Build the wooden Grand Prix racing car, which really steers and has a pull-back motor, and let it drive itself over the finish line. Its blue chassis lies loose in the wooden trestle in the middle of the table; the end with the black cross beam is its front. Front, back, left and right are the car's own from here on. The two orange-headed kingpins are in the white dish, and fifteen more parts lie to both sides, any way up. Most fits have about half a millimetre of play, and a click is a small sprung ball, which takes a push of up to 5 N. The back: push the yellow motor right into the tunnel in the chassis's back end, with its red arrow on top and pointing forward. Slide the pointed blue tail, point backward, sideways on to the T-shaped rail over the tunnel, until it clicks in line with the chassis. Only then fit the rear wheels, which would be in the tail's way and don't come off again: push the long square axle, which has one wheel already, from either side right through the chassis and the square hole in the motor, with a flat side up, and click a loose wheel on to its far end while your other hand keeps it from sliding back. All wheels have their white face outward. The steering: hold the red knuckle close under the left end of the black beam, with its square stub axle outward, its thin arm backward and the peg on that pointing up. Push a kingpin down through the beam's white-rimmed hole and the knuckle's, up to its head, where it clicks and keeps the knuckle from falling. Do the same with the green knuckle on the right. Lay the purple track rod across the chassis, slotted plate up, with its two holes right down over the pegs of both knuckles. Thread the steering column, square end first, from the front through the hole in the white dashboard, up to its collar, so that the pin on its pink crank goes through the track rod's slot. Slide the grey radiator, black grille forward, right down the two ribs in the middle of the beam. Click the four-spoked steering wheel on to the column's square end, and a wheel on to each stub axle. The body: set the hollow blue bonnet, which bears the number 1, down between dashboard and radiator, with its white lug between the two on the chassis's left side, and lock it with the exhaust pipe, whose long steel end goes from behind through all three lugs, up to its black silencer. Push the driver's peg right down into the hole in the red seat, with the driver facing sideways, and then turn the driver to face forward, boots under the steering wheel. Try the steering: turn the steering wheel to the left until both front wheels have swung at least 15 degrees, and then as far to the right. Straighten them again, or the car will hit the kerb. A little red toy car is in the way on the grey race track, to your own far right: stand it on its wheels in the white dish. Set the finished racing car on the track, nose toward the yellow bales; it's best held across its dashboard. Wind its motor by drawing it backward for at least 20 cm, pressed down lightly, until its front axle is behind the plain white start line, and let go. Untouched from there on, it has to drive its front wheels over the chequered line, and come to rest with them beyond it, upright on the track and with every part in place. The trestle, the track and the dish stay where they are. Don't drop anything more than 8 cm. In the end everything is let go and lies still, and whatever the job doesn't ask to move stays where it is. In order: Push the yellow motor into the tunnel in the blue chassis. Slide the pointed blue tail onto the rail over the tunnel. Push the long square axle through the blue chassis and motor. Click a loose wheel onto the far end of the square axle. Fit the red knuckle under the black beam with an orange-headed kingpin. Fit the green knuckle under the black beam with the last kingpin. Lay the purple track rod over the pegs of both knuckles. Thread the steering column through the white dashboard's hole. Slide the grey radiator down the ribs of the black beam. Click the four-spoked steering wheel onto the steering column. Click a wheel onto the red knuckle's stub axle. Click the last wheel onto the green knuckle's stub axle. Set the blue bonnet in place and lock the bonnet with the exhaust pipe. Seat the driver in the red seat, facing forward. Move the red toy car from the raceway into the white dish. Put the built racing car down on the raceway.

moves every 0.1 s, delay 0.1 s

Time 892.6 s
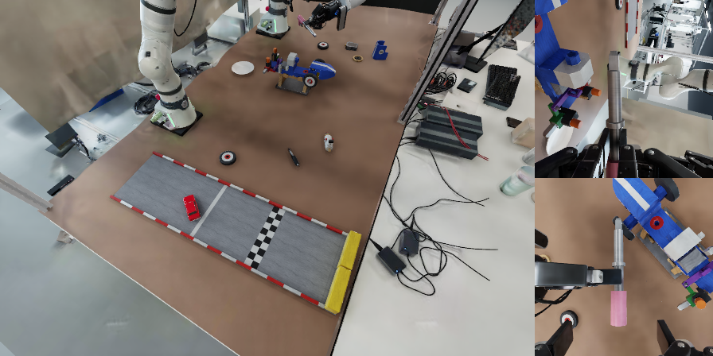C556 R537632593525597505414525456088e432561505 L545646584413525456488405471014e549556692

hold
hold
hold
hold
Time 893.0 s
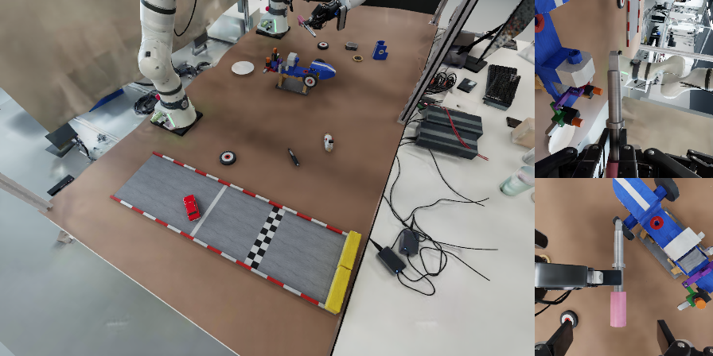C556 R537632593525597505414525456088e432561505 L545646584413525457487405471014e549556692

R501508501500501500460
R503517502501501501460
R505525503501501501460
R507530504501501501463
